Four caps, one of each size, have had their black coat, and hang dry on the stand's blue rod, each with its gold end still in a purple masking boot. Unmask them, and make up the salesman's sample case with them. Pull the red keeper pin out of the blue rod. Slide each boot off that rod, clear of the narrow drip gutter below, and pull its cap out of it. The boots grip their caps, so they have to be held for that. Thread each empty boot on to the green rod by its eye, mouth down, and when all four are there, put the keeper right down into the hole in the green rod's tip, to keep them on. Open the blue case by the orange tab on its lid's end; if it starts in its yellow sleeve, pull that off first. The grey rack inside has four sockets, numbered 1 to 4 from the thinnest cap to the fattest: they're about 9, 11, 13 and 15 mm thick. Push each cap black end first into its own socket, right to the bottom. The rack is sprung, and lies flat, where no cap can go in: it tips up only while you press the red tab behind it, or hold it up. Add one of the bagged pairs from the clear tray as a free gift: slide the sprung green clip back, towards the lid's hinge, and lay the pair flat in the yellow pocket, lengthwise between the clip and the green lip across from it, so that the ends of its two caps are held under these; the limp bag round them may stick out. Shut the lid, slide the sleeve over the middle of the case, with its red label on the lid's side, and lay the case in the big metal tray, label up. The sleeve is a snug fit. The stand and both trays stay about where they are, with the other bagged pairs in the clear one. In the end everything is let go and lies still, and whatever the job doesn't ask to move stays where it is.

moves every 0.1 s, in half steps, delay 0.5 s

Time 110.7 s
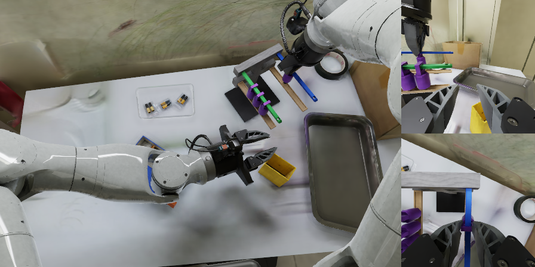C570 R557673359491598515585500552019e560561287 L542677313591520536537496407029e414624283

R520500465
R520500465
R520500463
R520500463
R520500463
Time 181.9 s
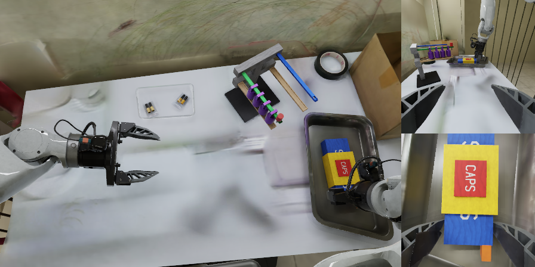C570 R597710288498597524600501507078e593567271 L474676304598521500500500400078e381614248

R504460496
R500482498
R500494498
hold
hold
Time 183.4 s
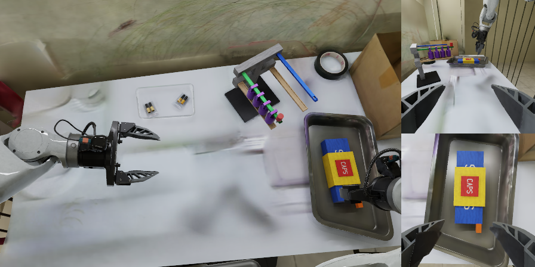C570 R597692286498597524600500507078e581552265 L474676304598521500500500400078e381614248

hold
hold
hold
hold
hold
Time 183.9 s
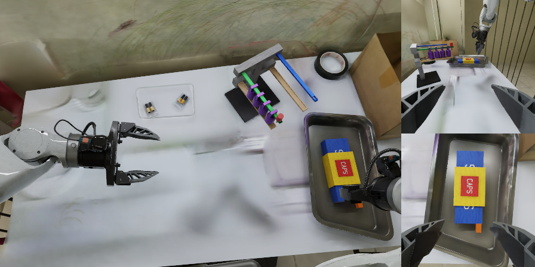C570 R597692286498597524600500507078e581552265 L474676304598521500500500400078e381614248

done
